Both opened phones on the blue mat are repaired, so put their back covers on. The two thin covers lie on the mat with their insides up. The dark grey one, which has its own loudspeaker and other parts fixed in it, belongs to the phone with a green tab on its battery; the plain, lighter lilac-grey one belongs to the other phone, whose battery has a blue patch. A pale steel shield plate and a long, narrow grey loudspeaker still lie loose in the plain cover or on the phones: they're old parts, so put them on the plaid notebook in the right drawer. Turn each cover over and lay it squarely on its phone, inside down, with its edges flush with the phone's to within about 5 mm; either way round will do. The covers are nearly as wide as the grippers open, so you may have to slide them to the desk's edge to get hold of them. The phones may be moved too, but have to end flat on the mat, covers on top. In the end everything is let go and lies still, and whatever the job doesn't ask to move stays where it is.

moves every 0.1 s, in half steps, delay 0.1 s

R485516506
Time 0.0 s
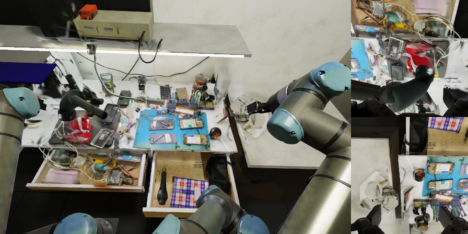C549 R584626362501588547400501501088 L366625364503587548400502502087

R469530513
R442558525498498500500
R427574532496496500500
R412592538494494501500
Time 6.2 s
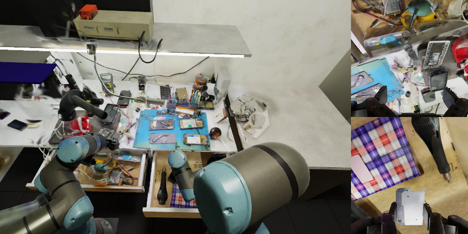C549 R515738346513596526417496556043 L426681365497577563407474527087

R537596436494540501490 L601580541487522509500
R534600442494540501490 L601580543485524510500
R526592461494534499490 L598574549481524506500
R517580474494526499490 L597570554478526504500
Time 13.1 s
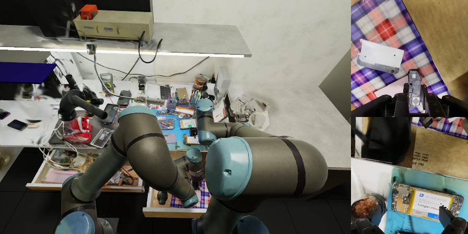C549 R544712393513598517402515486088 L541766336520597484560500580020

L502506502500500500516
L502504502500500500516
L502500502500500498516
L500500500500500498508
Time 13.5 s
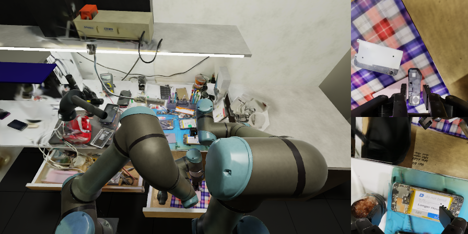C549 R544712393513598517402515486088 L541767337520597484560500580036

hold
hold
hold
hold
R481502510500492502500 L500478500500500500540
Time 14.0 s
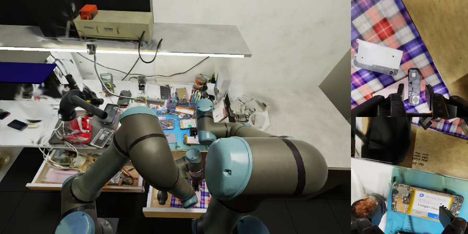C549 R544712393513598517402515486088 L541767337521597484560500580036

R464506520502486504500 L500454500500502500540
R436510535503468510500 L497420508515506494540
R422514543504456514500 L492406517533510486536
R411514548506442515500 L485398528546514481523
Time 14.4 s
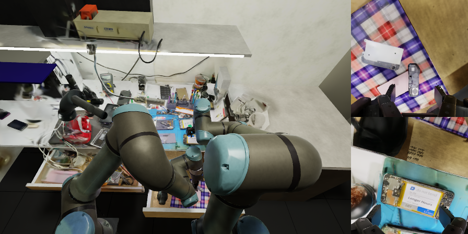C549 R534714399505598520405511470088 L540756338523597492562491578076

R413514546506438515500 L482400534548516479510
R414514544506436517500 L478402539550518478500
R417514546506434517500 L476404539552518476500
R418514543506434517500 L474406541552518476500
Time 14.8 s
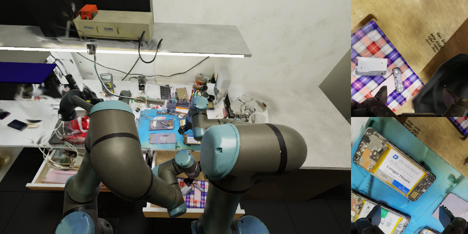C549 R518716407485596522424503435088 L536739345537591519567460563087

R420512543506434517500 L474408541552518476500
R420514541504434518500 L474410541554518476500
R418516541504434518500 L474412539554520476500
R416516544504436518500 L472414539553520474500
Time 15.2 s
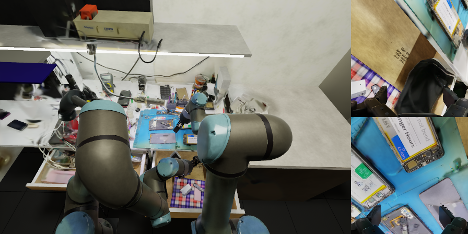C549 R504719416466593515458499409088 L531722352554573542564432536087

R414516544504438518500 L472418539554520476500
R414518544504442518500 L470420542555518474500
R412520544504446516500 L472420539555518474500
R428518536503460512500 L470420540553518474500
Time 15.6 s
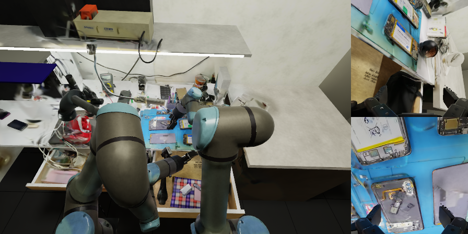C549 R488722424453588502494499400088 L526707360570545555553415502087

R443514528503472506500 L472418537553518474500
R473508511500488502500 L472416539553518474500
R488502503 L472416537553518474500
L470416538549516474500
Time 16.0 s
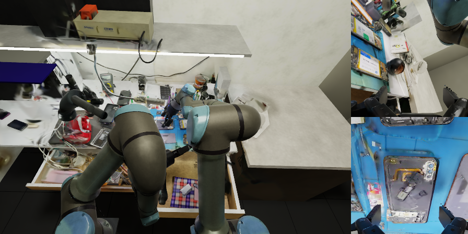C549 R481723428450587497506500400088 L521691367582513556537413466087

L472416537546516477500
L477432531534512482500
L483446524525508487500
L491474511511502493500
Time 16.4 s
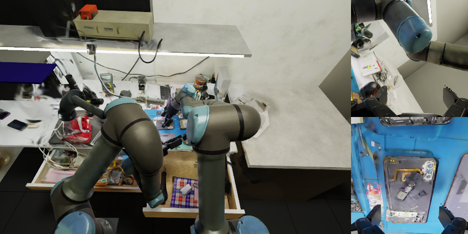C549 R481723428450587497506500400088 L517678373586490550523420444087

L496488504
hold
hold
hold
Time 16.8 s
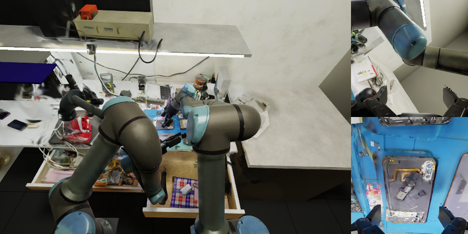C549 R481724428450587497506500400088 L516677373586487550522421443087

R500516500
R500532500500498500500
R500542500
R500538500
R500530500
R500524500
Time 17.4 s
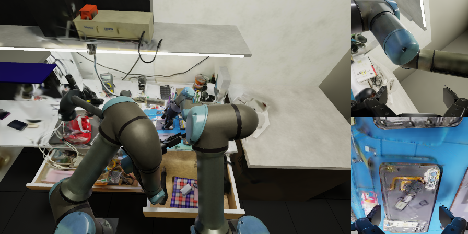C549 R481730428450587496507500400088 L516677373586487550522421443087

R500516500
R500514500
R500508500
R500506500
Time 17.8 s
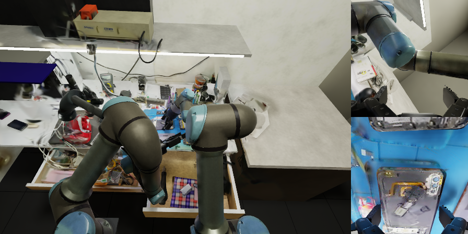C549 R481732428450587496507500400088 L516677373586487550522421443087

hold
hold
R500504500500500500460
R500504500500500500460
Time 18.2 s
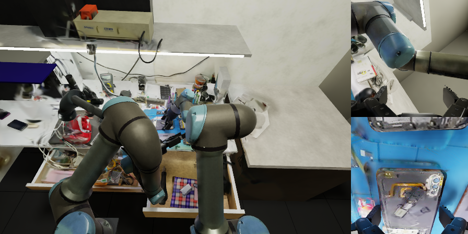C549 R481732428450587496507500400088 L516677373586487550522421443087

R500502500500500500460
R500502498500500500460
R500502498500500500460
R500502498500500500460
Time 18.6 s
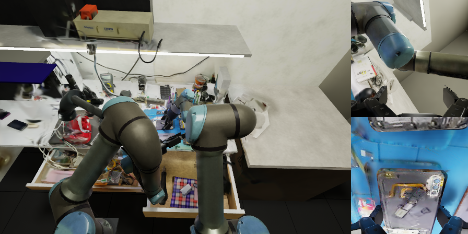C549 R481732428450587497507500400083 L516677373586487550522421443087

hold
hold
R500480498
R500458498
R513422489488500503490
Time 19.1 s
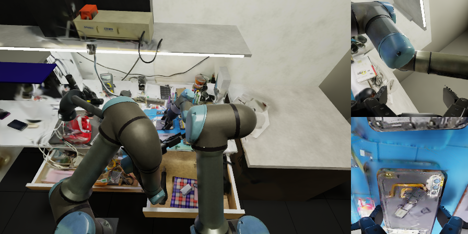C549 R481730427450587496507499400083 L516677373586487550522421443087

R526402481477498507490
R546396463467500512490
R557404451465502512490
R564414441463506514490
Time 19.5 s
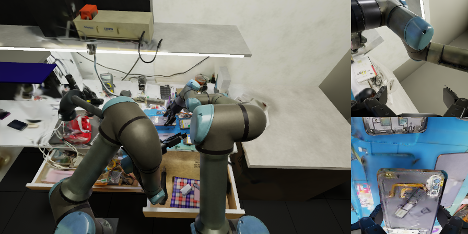C549 R488713420445581480507481402083 L516677373586487550522421443087

R564418439462508516490
R559422435462510520490
R557422435462512522490
R551424434461514527490
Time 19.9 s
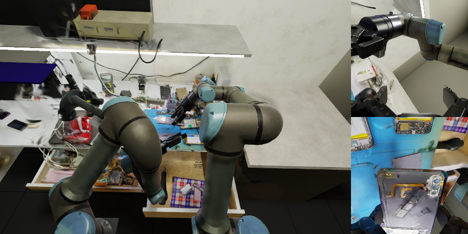C549 R499699408435567465506458410083 L516677373586487550522421443087

R547428434459516529490
R539428435459518533490
R534428440462520534490
R524426443462522540490
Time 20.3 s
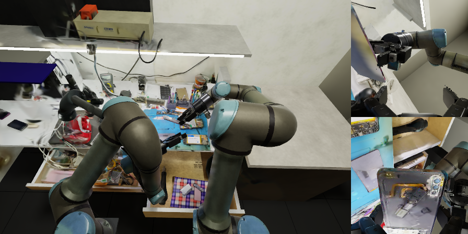C549 R507686396419541458507436423083 L516677373586487550522421443087

R516426448462524542490
R505426455465522544490
R500426462466522542490
R495440472477516533490
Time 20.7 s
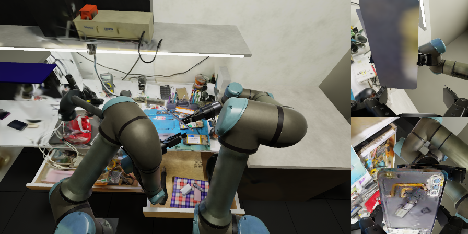C549 R509672387407508465517423438083 L516677373586487550522421443087

R494454479485512524490
R495478491493504511490
R498490496
hold
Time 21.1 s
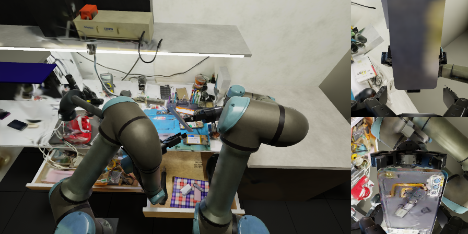C549 R508667385405496469522421443083 L516677373586487550522421443087

hold
hold
L513496509498502500500
L526490515
L531488523
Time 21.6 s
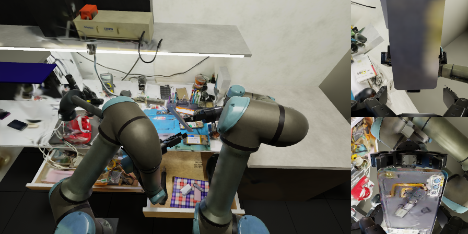C549 R508667385405496469522421443083 L518676374586488549521421443087

L527490521
L520492518
L516494514
L509496511
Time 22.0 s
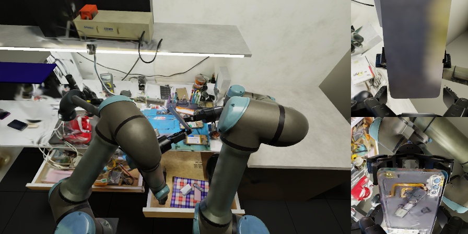C549 R508667385405496469522421443083 L522674377586488549521421443087

L507498509
L502498504
hold
hold
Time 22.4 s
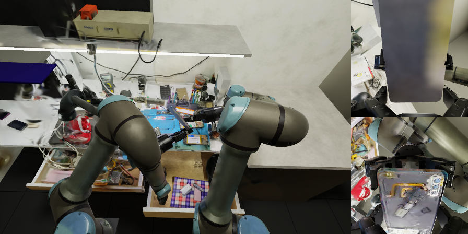C549 R508667385405496469522421443083 L523674378586488549521421443087

hold
L500500502498500500460
L500500502498500500460
L500500502500500500460
L500500500500500500460
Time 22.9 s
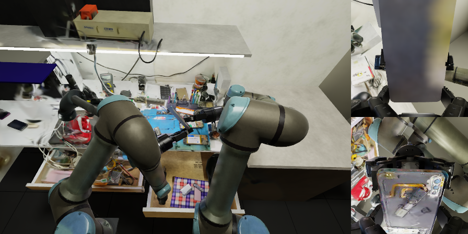C549 R508667385405496469522421443083 L523674379586488549521420444081

L500500500500500500460
L500500500500500500460
R500502500500500500514
R500502500500500500506
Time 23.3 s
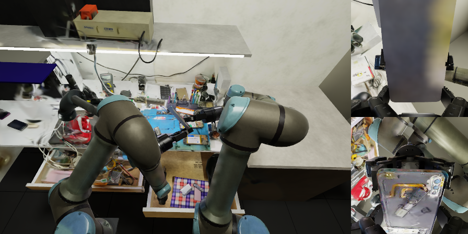C549 R508667385405496469522421443083 L523674379586488549521420444081

R500502500500500500506
R502500500
R518494516
R534488530
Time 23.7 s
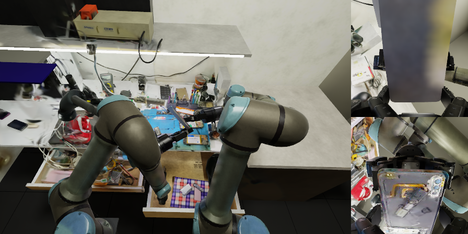C549 R508667385405496469522421443088 L523674379586488549521420444081

R560504530489508487500 L501512508505504509490
R574526514475516477500 L500524516508508519490
R572556482464522468500 L501540526514516539490
R558572459462522468500 L501548530518522550490
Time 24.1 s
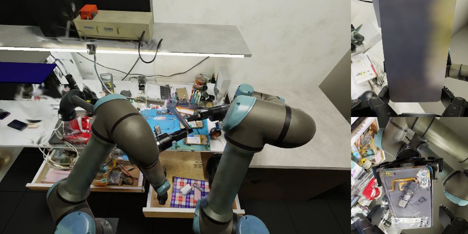C549 R520671388403504477508413452088 L524678381589496545527426439081

R546584443462522466500 L498554534521526560490
R544584443462522466500 L498556534519526564490
R544586441462522466500 L495554531515524567490
R544584441462522466500 L495550529513524567490
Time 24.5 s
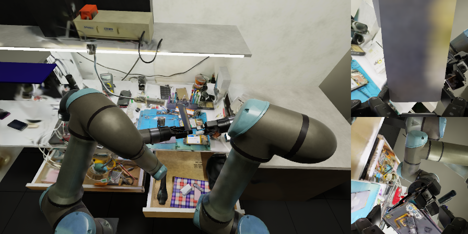C549 R528687378403521488483405475088 L523689387590530531542448426081

R544584443464522468500 L493550529511522565490
R544582447466520470500 L493548529511522563490
R538566458473516479500 L491550529507522566490
R530550466482510484500 L491550527506524568490
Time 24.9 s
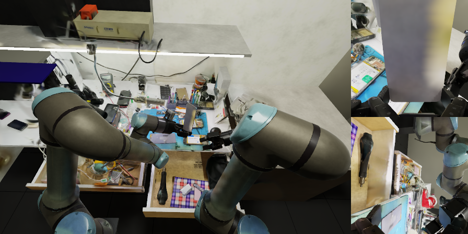C549 R536702368407537494463407499088 L522699392574563522548473417080

R516524484491504493500 L489548529502524570490
R507510493 L489550529500524572490
L489546529496524573490
L489546529494526571490
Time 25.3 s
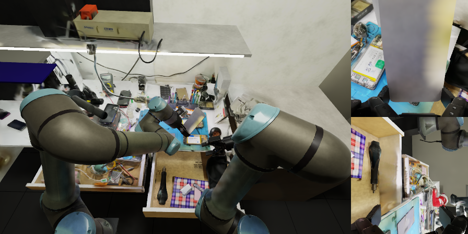C549 R538705366408540494460408503088 L520708398541591513542494409080

L485546530490528570490
L485546532488530570490
L486540534487532566490
L486538534485532562490
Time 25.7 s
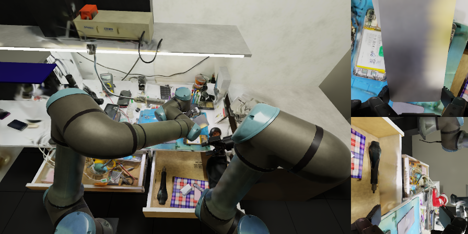C549 R538705366408540494460408504088 L517715404499600502525502403080

L487530528487524548490
L491524523490518535490
L495514511494508517490
L498506504497504506490
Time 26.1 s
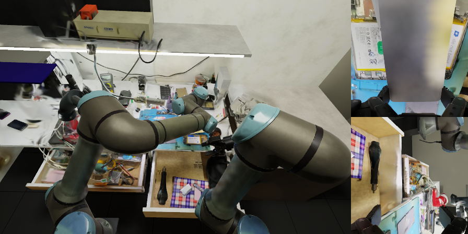C549 R538705366408540494460408504088 L515719409475597497512500401080

hold
hold
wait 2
L498504518
L496506539
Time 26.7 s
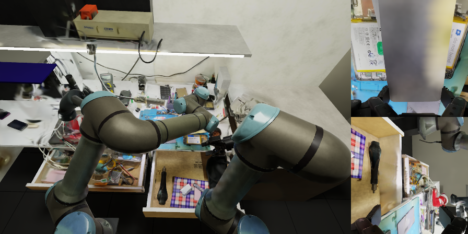C549 R538705366408540494460408504088 L515719409475597497512500401080

L494512571
L490518588500500504490
L491526583
L491530565
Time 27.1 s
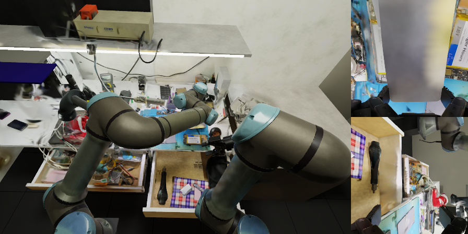C549 R538705366408540494460408504088 L514722423473596497512500401080

L496534535
L496534517
L498528504
L498524502
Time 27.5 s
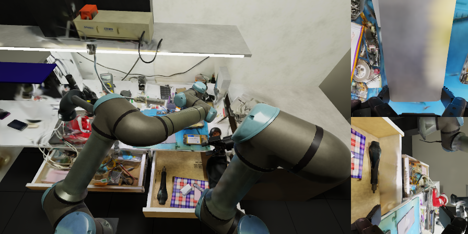C549 R538705366408540494460408504088 L514727428473596497512500401080

L498518500
L498514500
L498510500
L498506500
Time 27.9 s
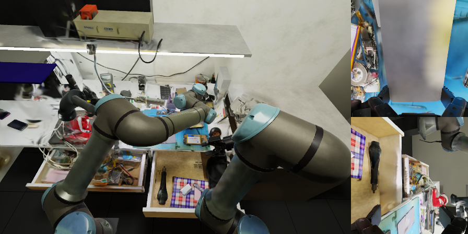C549 R538705366408540494460408504088 L514729428473596497512500401080

L498504500500500500514
L498504500498500500507
L498502500500500500507
hold
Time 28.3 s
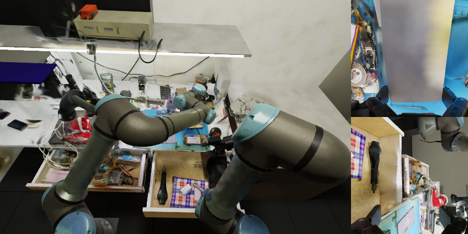C549 R538705366408540494460408504088 L513730428473596497512500401087

hold
L502496502
L502496502
hold
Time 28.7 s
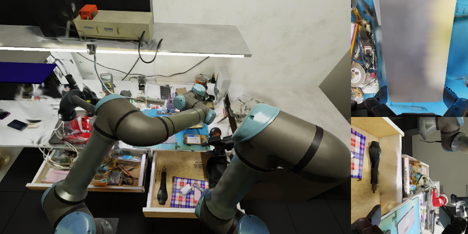C549 R538705366408540494460408504088 L513730428473596497512500401087

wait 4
L500476500
L500452500
L481442478521508504500
L463450456539514510500
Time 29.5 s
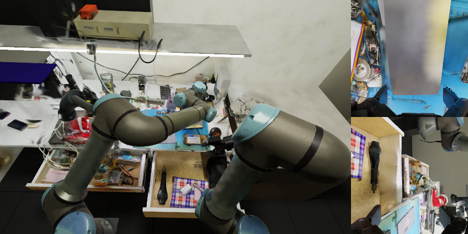C549 R538705366408540494460408504088 L513723427473596500511503401087

L435474423528512521500
L422494410503504528500
L411514403477498531500
L413514409471496527500
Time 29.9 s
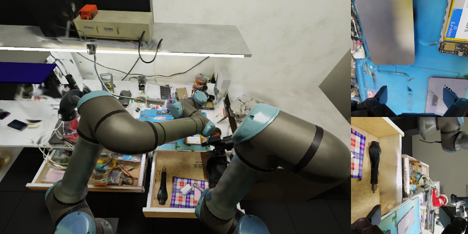C549 R538705366408540494460408504088 L499721412459591509504512401087

L430514429476496519500
L444512448483496512500
L469506475492498505500
L487502489
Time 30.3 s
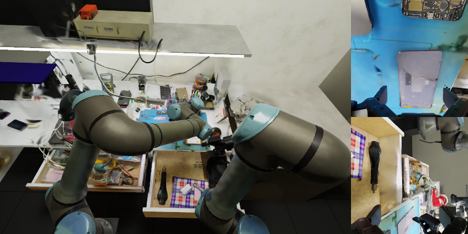C549 R538705366408540494460408504088 L489723401450587497506500400087

hold
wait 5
L500516498
L504532496
L504540498
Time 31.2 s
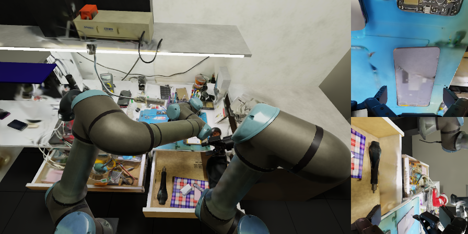C549 R538705366408540494460408504088 L489724401450587497506500400087

L504538498
L502528500
L500524498
L500518498
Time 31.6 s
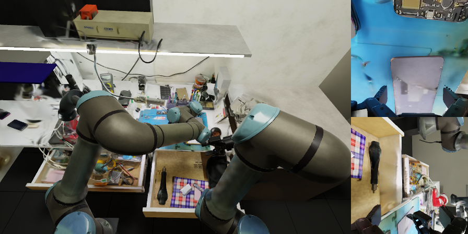C549 R538705366408540494460408504088 L489729401450587497506500400087

L500516498
L502510500
L502506500
L502504500500500500460
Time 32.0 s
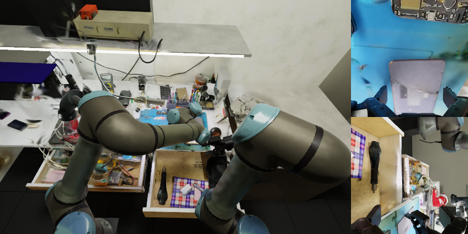C549 R538705366408540494460408504088 L489731401450587497506500400087

L502504500500502500460
L502504500500502500460
L500504500500500500460
L500502498500500500460
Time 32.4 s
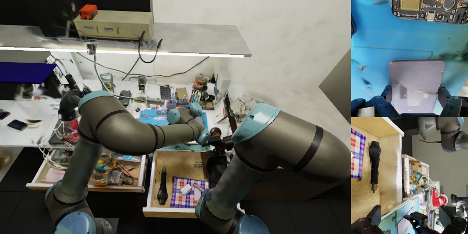C549 R538705366408540494460408504088 L489731401450587497505500400074

L500502498500500500460
R493500511490506499500 L500480498
R488500519478514498500 L500460498
R480500534455526497500 L509428495502500486490
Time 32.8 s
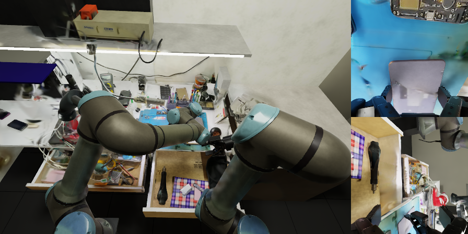C549 R537704367408540495460409510088 L489728400450586497505500400074

R478502539441532496500 L519414494505500469490
R476502541431538498500 L531412487507500451490
R478504539429540496500 L536422482508502443490
R478504537427540496500 L544432477509504437490
